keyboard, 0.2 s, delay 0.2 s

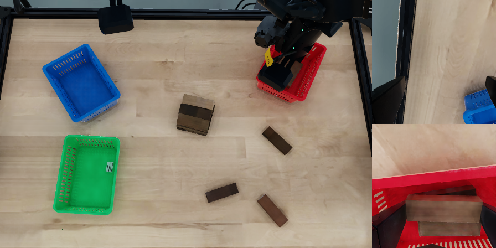R 243 675 343, 1 100 0, 57 0 82, 68. L -132 596 430, 2 100 1, 19 1 -98, 79. Camera 708, 3 96 29, 100 -3 0

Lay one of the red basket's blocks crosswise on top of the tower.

R> r12 w1 x10
